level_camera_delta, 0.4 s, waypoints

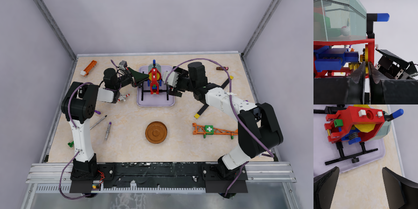R 64 698 524, -69 47 55, 24 -57 79, 77. L -73 715 578, 85 1 52, 2 -100 0, 5. Camera 855, -2 87 49, 100 2 0

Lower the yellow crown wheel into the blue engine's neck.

R500500500500500500501 L500502501500500500495
